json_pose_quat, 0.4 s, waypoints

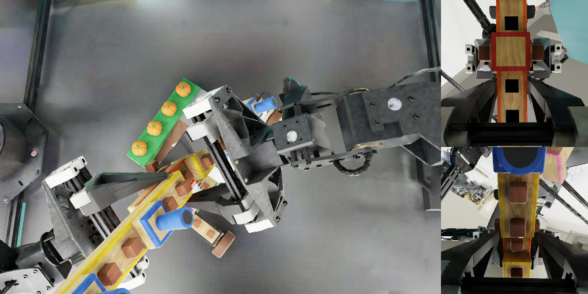R -95 42 337, -16 82 -54, -75 -45 -47, 45. L -117 61 357, 45 -89 12, 75 45 48, 31. Camera -167 -22 774, 25 5 -97, 3 -100 -4
{"right": {"position": [-0.095, 0.042, 0.337], "rotation": [0.400, -0.812, 0.336, 0.261], "gripper": 0.045}, "left": {"position": [-0.117, 0.061, 0.357], "rotation": [0.716, 0.477, 0.460, -0.220], "gripper": 0.031}}

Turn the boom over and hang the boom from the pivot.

{"right": {"position": [-0.089, 0.010, 0.358], "gripper": 0.046}, "left": {"position": [-0.118, 0.060, 0.358], "rotation": [0.715, 0.478, 0.459, -0.221], "gripper": 0.000}}
